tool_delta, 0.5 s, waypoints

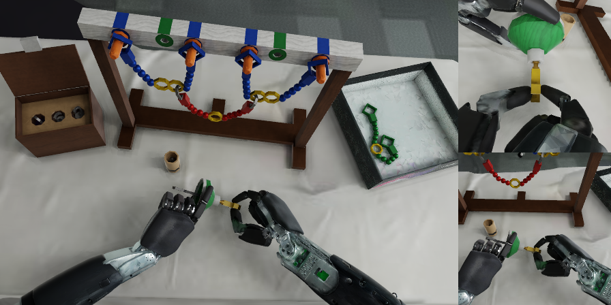R 57 705 194, -74 57 35, 25 -24 94, 9, tips 9 22 126, 9 65 142, -2 35 87, -18 32 83, -36 29 82. L -10 683 211, 54 17 82, 35 -94 -3, 68, tips -7 -7 124, -8 86 144, 4 33 85, 21 31 80, 37 31 78. Camera 757, 6 91 41, 100 -7 0

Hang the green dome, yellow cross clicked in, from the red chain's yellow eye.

R506501504500500500491t500500500l500500500 L500500500500500500477t500499500i500500500m500500500l500500500
